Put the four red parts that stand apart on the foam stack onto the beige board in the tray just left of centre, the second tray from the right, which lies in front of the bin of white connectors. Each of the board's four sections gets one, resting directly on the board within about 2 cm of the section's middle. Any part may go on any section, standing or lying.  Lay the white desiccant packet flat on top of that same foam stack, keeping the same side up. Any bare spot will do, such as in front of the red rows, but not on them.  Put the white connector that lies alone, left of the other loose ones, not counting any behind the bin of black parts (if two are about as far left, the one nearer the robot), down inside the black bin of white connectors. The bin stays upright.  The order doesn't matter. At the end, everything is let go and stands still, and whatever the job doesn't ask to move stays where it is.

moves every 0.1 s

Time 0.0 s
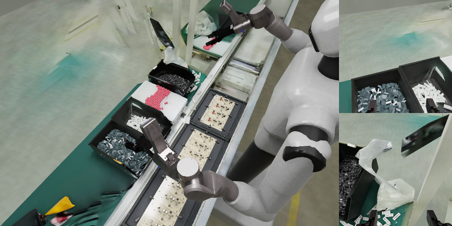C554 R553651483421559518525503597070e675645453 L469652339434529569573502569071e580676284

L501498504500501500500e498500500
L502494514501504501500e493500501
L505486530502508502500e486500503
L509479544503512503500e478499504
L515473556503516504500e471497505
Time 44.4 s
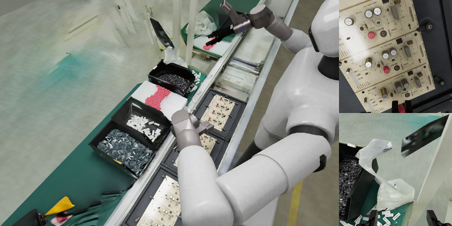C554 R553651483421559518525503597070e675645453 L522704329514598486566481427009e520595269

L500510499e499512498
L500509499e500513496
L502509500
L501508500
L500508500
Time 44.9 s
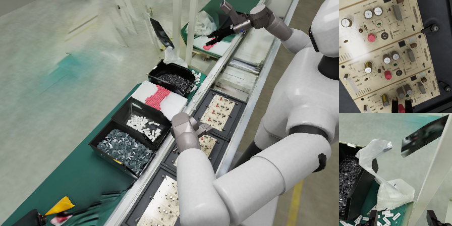C554 R553651483421559518525503597070e675645453 L522708329514598486566481427009e520599268

L500506500
L500503499500500500514
L500501499500500500511e501504497
L500501500500500500507
hold
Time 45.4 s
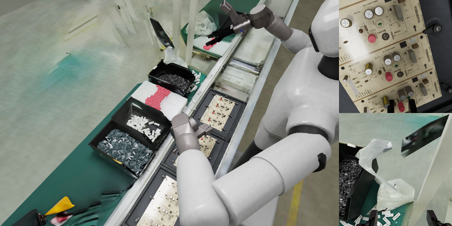C554 R553651483421559518525503597070e675645453 L521709329514598486566481427020e520600268

hold
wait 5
L500488500
L499476500
L492467502507499498500
L485463503513497495500
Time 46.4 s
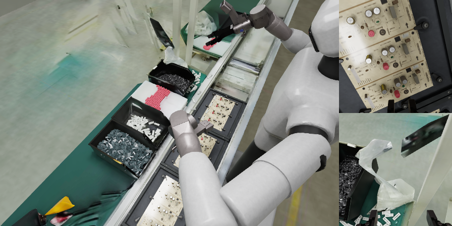C554 R553651483421559518525503597070e675645453 L521699329518598491565482426020e524599262

L480466502516495494500
L477471502517495495500
L478475501516494494500
L479477501516494494500
L478478501516495494500
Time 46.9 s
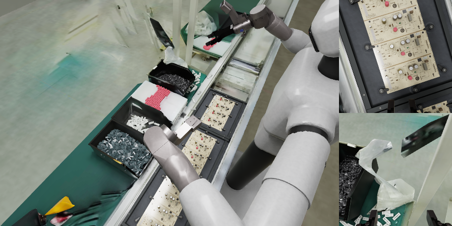C554 R553651483421559518525503597070e675645453 L511686330529593522569495428020e534602249

L479479500515495494500
L486488499508497497500
L494497499
hold
hold
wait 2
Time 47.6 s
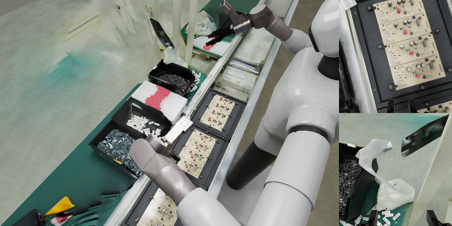C554 R553651483421559518525503597070e675645453 L507682330532589532571499430020e537603247

R498506487500499498460
R496512475500498496460
R494514465499497495466e496498504
R494513465499497495485e496494507
R495513468500496494494
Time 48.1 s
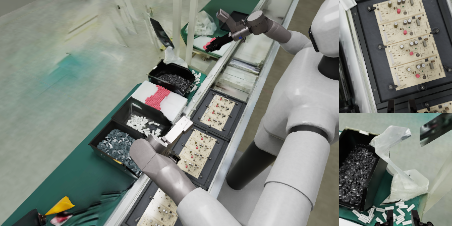C554 R551658471426565516522502598024e673645454 L507682330532589532571499430020e537603247

R495513467500496494500
R494512465499497495500
R493512463499497495500e489495510
R495509475500497497500e495486513
R496509477501497496500
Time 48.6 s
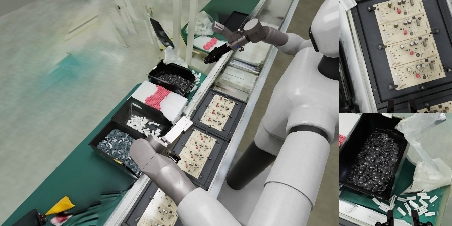C554 R549664456432572512518501598023e667645457 L507682330532589532571499430020e537603247

R496512472500498494500
R493513463499496495500e481496510
R494507475500497497500e489486513
R497509478501497496500
R495511472500497495500
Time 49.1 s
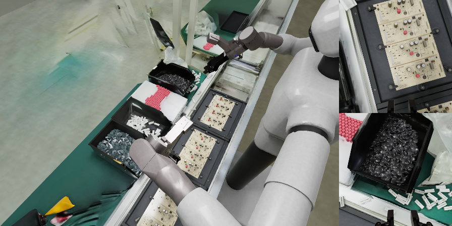C554 R547671442439578509515500599023e659645461 L507682330532589532571499430020e537603247

R494513463499496495500e473502505
R495508475499497497500e482493509
R496508477500498496500
R495512474501498495500
R493514464499496495500e468503501
